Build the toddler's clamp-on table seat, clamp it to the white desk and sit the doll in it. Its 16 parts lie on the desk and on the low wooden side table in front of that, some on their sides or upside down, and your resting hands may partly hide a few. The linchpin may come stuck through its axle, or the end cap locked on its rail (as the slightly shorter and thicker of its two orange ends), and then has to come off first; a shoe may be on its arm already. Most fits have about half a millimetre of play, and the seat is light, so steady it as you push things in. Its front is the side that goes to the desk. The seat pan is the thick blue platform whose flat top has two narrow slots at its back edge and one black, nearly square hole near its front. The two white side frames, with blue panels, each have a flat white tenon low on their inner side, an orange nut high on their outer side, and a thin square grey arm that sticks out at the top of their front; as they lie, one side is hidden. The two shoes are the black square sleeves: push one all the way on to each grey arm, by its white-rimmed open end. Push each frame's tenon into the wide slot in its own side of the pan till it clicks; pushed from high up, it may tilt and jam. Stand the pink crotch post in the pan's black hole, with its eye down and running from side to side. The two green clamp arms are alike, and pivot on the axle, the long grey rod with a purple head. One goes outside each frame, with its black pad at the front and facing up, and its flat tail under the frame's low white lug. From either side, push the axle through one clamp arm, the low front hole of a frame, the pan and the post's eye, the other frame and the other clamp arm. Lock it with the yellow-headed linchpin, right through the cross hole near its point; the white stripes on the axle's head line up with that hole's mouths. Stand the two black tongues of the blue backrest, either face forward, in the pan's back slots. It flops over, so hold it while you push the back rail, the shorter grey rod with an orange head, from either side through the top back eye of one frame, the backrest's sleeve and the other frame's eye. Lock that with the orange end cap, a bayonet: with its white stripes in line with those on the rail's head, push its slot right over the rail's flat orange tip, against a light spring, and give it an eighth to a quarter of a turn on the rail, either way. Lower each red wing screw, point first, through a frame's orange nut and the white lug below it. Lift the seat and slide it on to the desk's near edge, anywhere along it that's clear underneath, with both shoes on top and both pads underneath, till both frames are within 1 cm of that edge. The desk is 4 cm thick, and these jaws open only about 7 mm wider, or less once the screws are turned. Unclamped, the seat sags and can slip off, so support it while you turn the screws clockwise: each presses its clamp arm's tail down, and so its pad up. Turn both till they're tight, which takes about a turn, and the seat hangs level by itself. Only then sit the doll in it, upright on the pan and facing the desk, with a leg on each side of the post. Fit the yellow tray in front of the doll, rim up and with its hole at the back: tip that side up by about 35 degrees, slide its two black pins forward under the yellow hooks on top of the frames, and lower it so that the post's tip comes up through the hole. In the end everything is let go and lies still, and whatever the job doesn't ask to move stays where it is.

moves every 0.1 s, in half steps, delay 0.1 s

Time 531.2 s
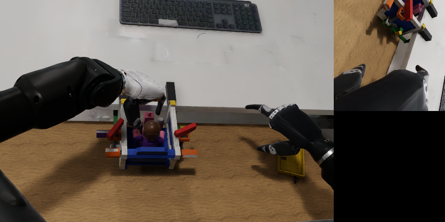C554 R569671364440576527456441568086e644634290 L508662361518597485565499576045e438610309

R546532495510490471500
R547536493510488469500
R545534493510486469500
R544532495512486469500
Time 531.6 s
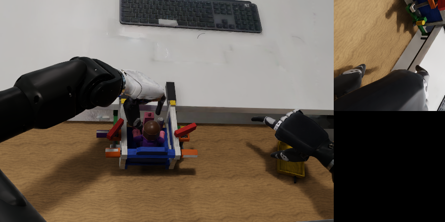C554 R577678363456585528438448559086e647632289 L508662361518597485565499576045e438610309

R544528497512486471500
R542530495512486471500
R542528495512486471500
R542530495512486471500
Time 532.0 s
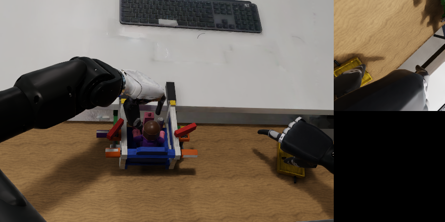C554 R586685361472591532422459548086e650628290 L508662361518597485565499576045e438610309

R542528495512486471500e508494495
R542528495512488471500
R542530495510488471500
R545536491510488471500
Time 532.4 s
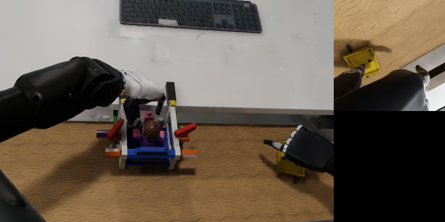C554 R593690360488591539411473536086e651627289 L508662361518597485565499576045e438610309

R541532493510488473500
R532524494508490478500
R524518496507492482500
R514508499505496490500
